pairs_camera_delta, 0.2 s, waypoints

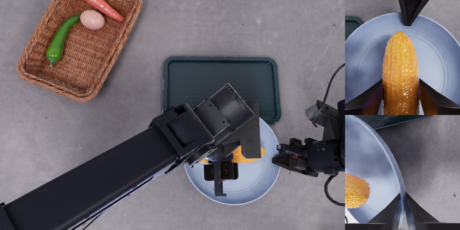R 212 93 690, -56 18 81, 82 27 51, 5. L 110 73 666, 44 24 86, 0 96 -27, 43. Camera 752, 1 -27 -96

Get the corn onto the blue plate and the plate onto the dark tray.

R: position x=+0 y=+0 z=+0 rotation rx=+0.1 ry=-0.2 rz=+0.0 grip=-5 | L: position x=+7 y=+6 z=+12 rotation rx=+0.0 ry=+0.2 rz=-0.7 grip=-16
